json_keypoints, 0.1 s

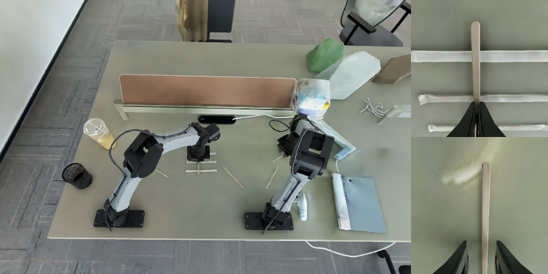R 325 -431 18, 0 1 -100, -86 -51 0, 27. L 274 -8 24, 0 0 -100, 4 -100 -1, 4. Camera -180 -26 992, 52 -1 -86, 1 -100 2
{"right": {"points": [324.8, -432.0, 138.0, 345.1, -418.9, 18.0, 304.3, -443.2, 17.9]}, "left": {"points": [274.6, -9.1, 144.3, 274.5, -20.6, 24.2, 273.6, 3.7, 24.3]}}

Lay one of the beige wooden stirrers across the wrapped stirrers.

{"right": {"points": [322.0, -432.1, 128.5, 341.1, -418.8, 8.3, 299.8, -443.3, 8.6]}, "left": {"points": [274.0, -8.2, 140.1, 273.8, -17.4, 20.0, 273.0, 2.5, 20.2]}}
